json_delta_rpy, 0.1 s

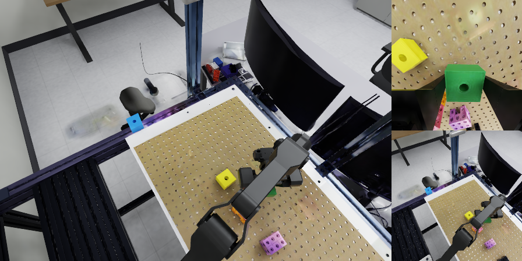R 464 91 53, 0 0 -100, 87 -50 0, 57. Camera 163 33 754, 27 43 -86, 84 -54 0

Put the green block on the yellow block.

{"arm": {"position": {"x": -0.6, "y": 1.7, "z": 0.5}, "rotation": {"roll": 0.0, "pitch": -0.1, "yaw": 0.4}, "grip": 0.18}}
